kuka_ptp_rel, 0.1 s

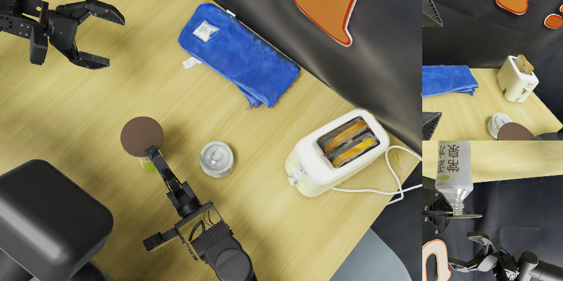R joints -17 -51 59 -117 58 -15 -13, 292 81 217, 26 97 0, -1 0 100, 3. L joints -80 101 -94 -117 15 -26 -24, 419 266 318, 54 -71 -46, -64 1 -77, 108. Camera 161 -218 1197, 23 21 -95, 66 -75 0

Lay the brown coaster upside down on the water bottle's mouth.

R: PTP_REL {A1 0.08, A2 -0.19, A3 0.00, A4 -0.32, A5 0.10, A6 0.12, A7 0.42}
R: GRIP(29.6)
